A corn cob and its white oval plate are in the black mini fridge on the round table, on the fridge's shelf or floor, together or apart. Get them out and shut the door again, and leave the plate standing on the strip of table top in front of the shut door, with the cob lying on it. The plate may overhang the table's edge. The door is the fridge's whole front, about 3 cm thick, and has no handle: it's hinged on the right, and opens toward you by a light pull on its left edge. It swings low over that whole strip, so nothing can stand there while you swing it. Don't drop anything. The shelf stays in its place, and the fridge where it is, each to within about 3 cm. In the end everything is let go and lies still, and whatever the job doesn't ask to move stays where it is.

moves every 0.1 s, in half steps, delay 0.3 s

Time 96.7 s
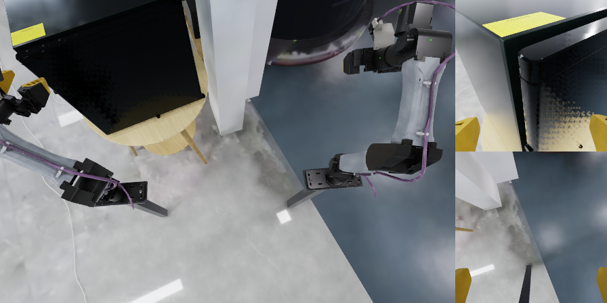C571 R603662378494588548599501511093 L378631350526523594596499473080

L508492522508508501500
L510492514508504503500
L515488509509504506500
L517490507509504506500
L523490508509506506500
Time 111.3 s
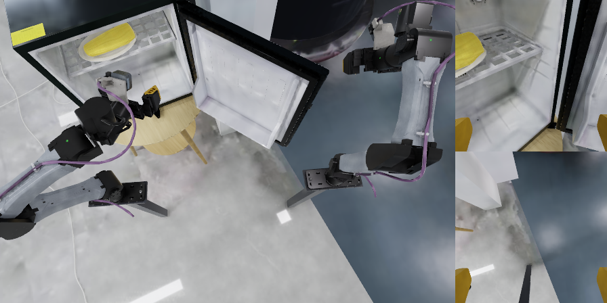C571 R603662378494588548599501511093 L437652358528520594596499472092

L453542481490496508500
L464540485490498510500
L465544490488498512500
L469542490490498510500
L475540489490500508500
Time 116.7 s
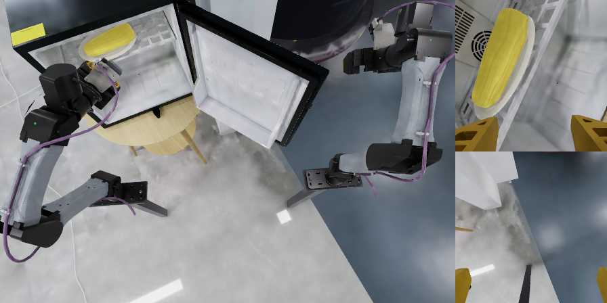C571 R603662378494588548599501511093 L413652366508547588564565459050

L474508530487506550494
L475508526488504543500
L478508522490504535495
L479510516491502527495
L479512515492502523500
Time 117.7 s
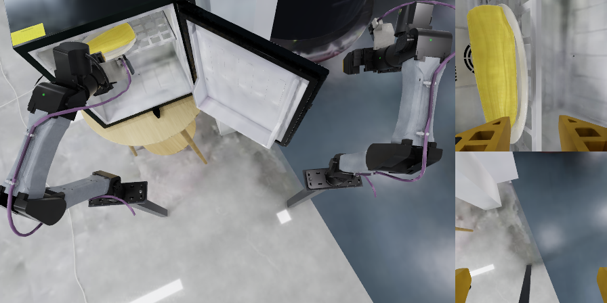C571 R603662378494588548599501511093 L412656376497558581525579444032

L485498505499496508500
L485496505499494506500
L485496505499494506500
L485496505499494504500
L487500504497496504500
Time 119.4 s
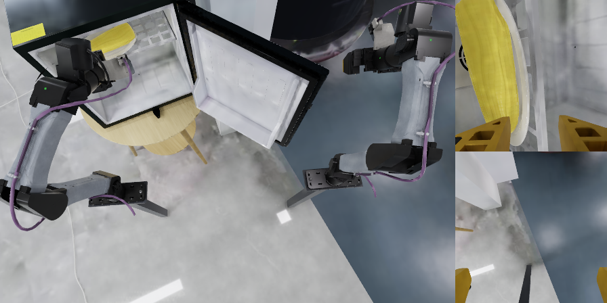C571 R603662378494588548599501511093 L410657378493560580519579442032

R468504506510482512500 L513480543511506494500
R450506509517470519489 L513480543512506492500
R437500509522462522489 L515482543510508492500
R429490510528456525488 L516484533510508492500
R426486513530454528494 L518484524509508494500
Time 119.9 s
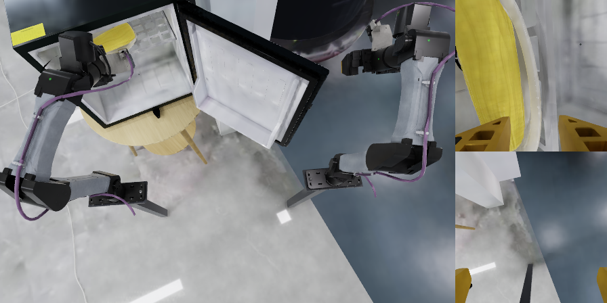C571 R601664378491588547599503514091 L409659384491561579519579441032

R423488512532452528491 L519498508507508493486
R421488512532450528493 L518512499505508495486
R419486510532450528490 L519514495505508495482
R419482510533448530494 L520514489507508495488
R419482508531448530491 L519500493509506494487
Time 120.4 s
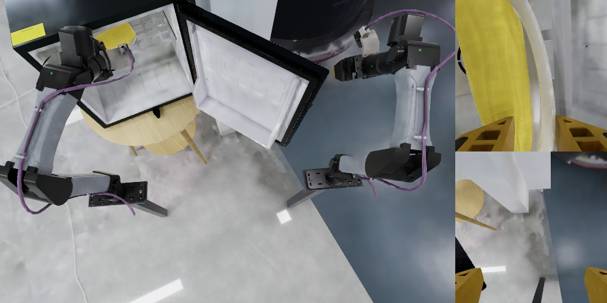C571 R591668378468581550592515535073 L408659387491561579520579442022

R420484506531448530493 L518498493507506493493
R418484505531448530490 L525490474506506501494
R420488506529450532493 L533482451505504507494
R424488506527452531491 L549482432505504507494
R430492508525454531494 L551484422506500503494
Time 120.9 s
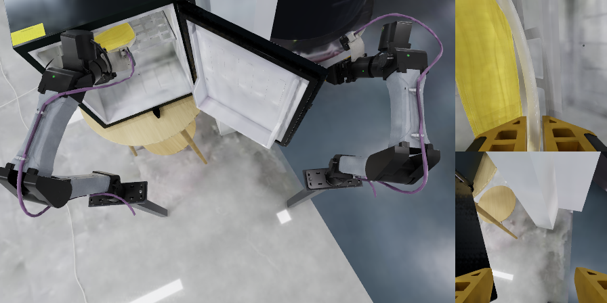C571 R580670380444568546577523560057 L408661386491561579519579441007

R442492508522462526500 L534488437508494499494
R444492504520462526493 L531486441509492497494
R443490502522462526493 L533482441509490496494
R447492499520464524500 L534480445509492494494
R448494497518464524493 L537470444512496492494
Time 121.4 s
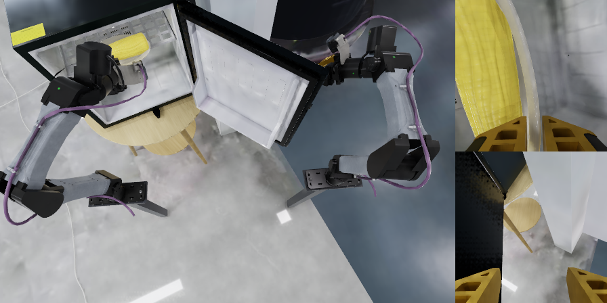C571 R569671381425555538558525578045 L420659375494561579510579440007

R448492497518464526493 L535456441514498490494
R448492497518466526500 L537446442516502489494
R446496496517464528494 L541442442515510486494
R444494496517462528494 L539444444512514488494
R450494495516464525500 L531452453512514488494
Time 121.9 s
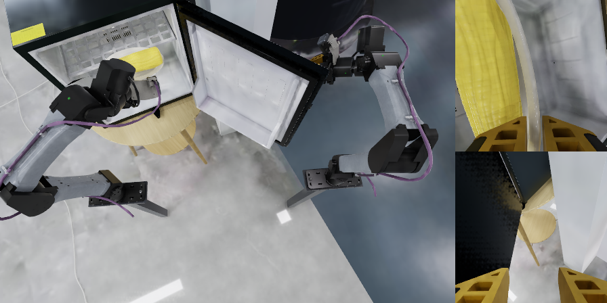C571 R561672382414544527540523589033 L431659364497562579505579438007

R448492493517462528493 L531446453508522487494
R445488492521458530493 L531440453506528487494
R436484494526454533490 L526422460504536487494
R435478498528452536494 L521416465504542489494
R436476494524452535492 L515410474503546492494
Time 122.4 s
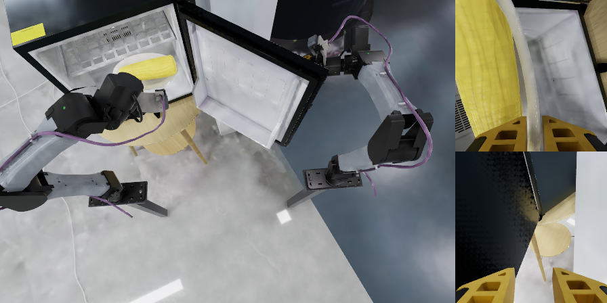C571 R552674383406533514521520596023 L441652354510560579497580440007

R439472491520454536494 L514408480503548494494
R456472486515466529500 L517434485501540496494
R450486483509470526500 L523440486503536496494
R438492485508472524500 L523440486503534496494
R427500489508472524500 L520424489505530493494
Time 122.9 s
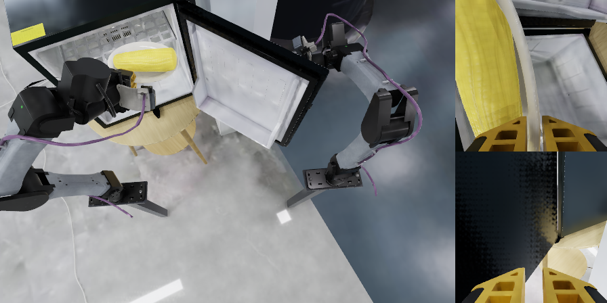C571 R540676384402519492493509599009 L442635350530556577489582444007

R442506494505478519500 L516432489508524491494
R453502500501486514500 L514444488508520491494
R461492503500492512500 L514458492505516493494
R462492499498492510500 L513458498506512491494
R464494499497494506500 L513458498508510491494
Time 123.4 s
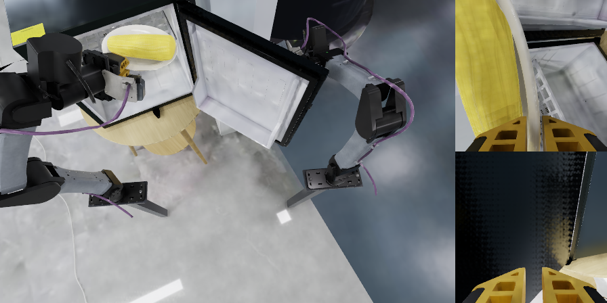C571 R529678382403511480480502598008 L443622349540554574482584448007

R469496503497496504500 L513462496506510491494
R475504504 L513464496506510491494
R477508504 L513468496506510491494
R479512504 L513470496506508491494
R479514504 L513470496506508489494
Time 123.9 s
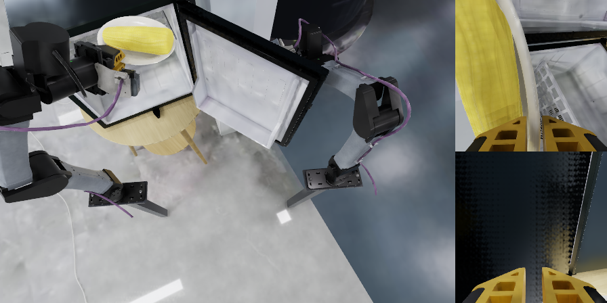C571 R522676383403507477477499597008 L443616350542552574481585451007

R479514502 L513470498506508489494
R484512501 L513476498506508489494
R489510502 L515478497506508491494
R493510503 L517482497504508491494
R496512501 L517482497504508491494
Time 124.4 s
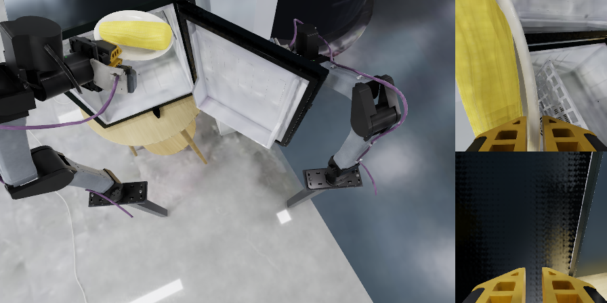C571 R519676383403507477477500597008 L443613350543551574481586452007

R496512501 L517482497504508491494
R496512501 L517482497504508489494
R496510501 L515482497506506489494
R496508499 L512482500506504491494
R498502498 L508484499505502493494
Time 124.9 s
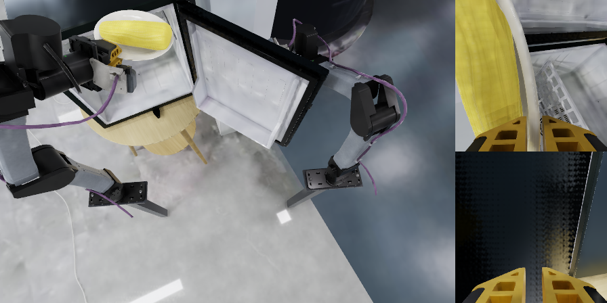C571 R519676383403507477477500597008 L443613350544551574480586452007

R498502498 L504486499505502495494
L502488498503500494494
L498492500
L496494497
L496496497
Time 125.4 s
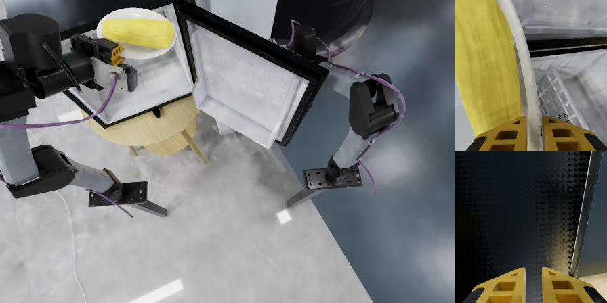C571 R518677383403507477477501597008 L445612350547549573482587454007

hold
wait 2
R493492481504502501500
R486486463506504503500
R479482445506506503500
R477462439509510506500 L500504500
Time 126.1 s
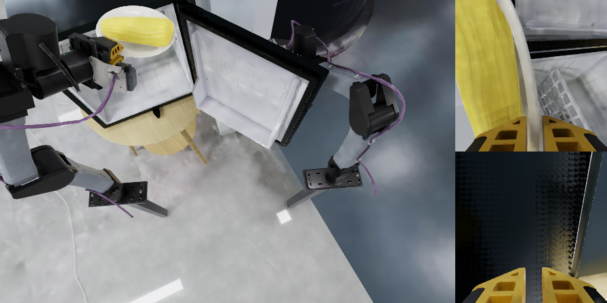C571 R518678383403507477477502597008 L445611350548548574483588455007

R471450438515516507500 L500506500
R463450434515520509500 L500506500
R472456454513518508500 L500506500
R461456448511518508500 L500506500
R456458449511522508500 L500506500
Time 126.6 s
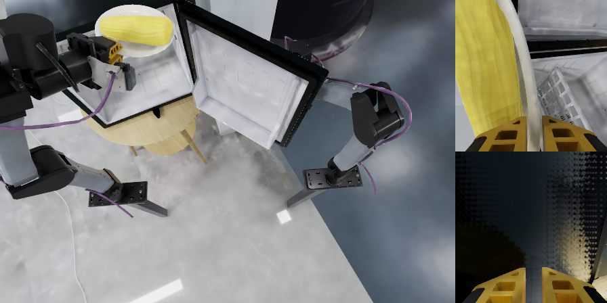C571 R513681371402509480481505598008 L444610350548547574484588455007

R459460456511526508500 L500506500
R453460459510526510500 L500506500
R444460461508528510500 L500506502
R448460472508530510500 L500506502
R443454479508530512500 L500506500
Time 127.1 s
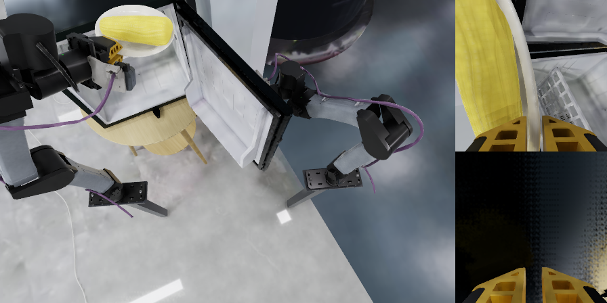C571 R503681358401511489489504599008 L444610350548547574484588455007

R437448489508532514500 L502506500
R433442498510534514500 L500506500
R422442504509534516500 L500504502
R413442509507534516500
R421444510507532516500
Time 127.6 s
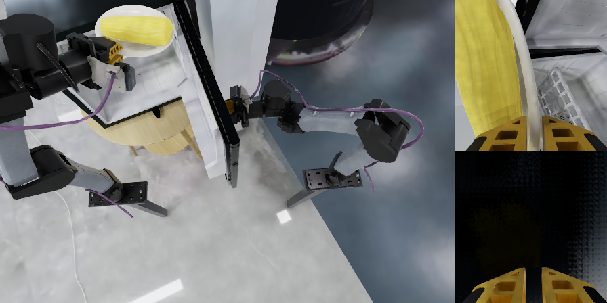C571 R490681347401512502502502600008 L444610350548547574484588455007

R420450516506532513500
R419456522506532511500
R424460527504530509500
R423462533503530507500
R420466536503528505500
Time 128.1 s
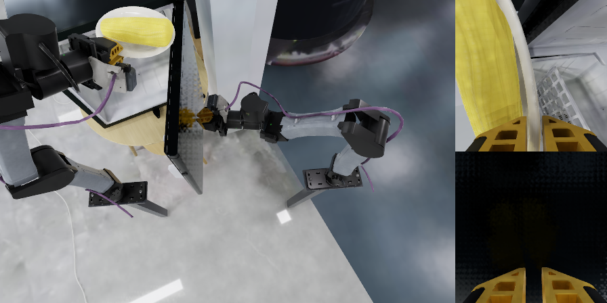C571 R475681344402513514514500599008 L444611350548548574483587454007

R427470535501524504500
R425470541501524504500
R426472548501524504500
R431472544501522504500
R433472553503522505500
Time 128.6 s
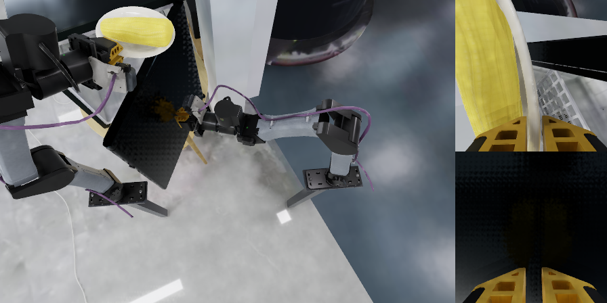C571 R458681346404512526526499597008 L444611350548548574483587454007

R435472557501522504500
R439474556502520502500
R444474565502520502500
R453478571502520502500
R459482572502520502500
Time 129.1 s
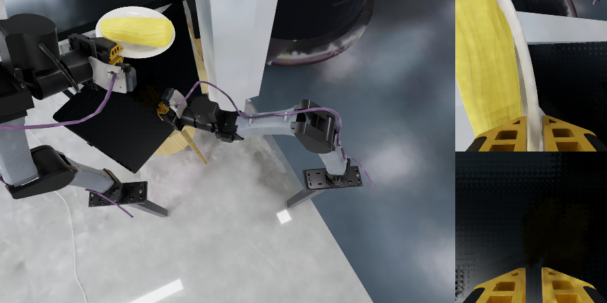C571 R443681354407511536536499593008 L444611350547548574483587454007

R472486562500516500500
R483490562500516498500
R487488561500514500500
R488484557500514500500
R490486553500512502500
